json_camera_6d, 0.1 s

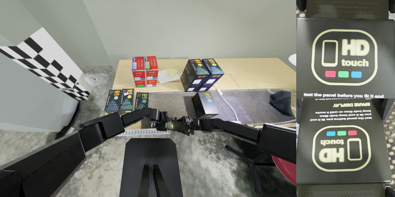R 216 195 591, -73 22 65, 18 -85 50, 71. L 130 181 600, 55 48 68, -17 87 -47, 80. Base. Camera 627, 0 -50 -87
{"right": {"position": [0.216, 0.195, 0.591], "rotation": [-0.660, -0.481, -0.577, 0.185, -0.848, 0.496], "gripper": 0.071}, "left": {"position": [0.130, 0.181, 0.600], "rotation": [0.818, -0.148, -0.555, -0.165, 0.865, -0.473], "gripper": 0.080}, "base": [0.000, 0.000, 0.000]}

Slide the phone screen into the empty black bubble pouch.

{"right": {"position": [0.216, 0.196, 0.589], "rotation": [-0.659, -0.483, -0.577, 0.179, -0.845, 0.503], "gripper": 0.066}, "left": {"position": [0.130, 0.182, 0.600], "rotation": [0.817, -0.148, -0.557, -0.166, 0.865, -0.474], "gripper": 0.065}, "base": [0.000, 0.000, 0.000]}
